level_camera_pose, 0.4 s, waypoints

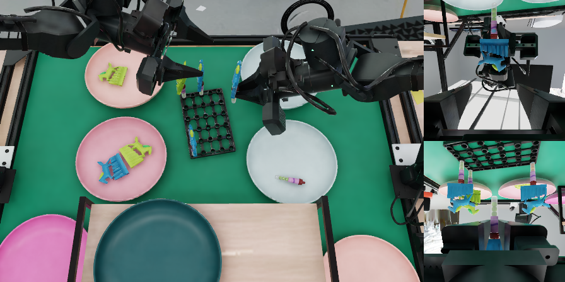R 54 602 362, -90 44 6, -6 1 -100, 10. L -16 510 380, 95 18 -25, 25 -1 97, 67. Camera 749, 0 92 39, 100 0 0
R514650341410544506494501400010 L496628345595518475525499597067

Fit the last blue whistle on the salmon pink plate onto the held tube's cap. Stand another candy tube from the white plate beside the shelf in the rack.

R499664339411545489512500401000 L496628345595518475525499597068
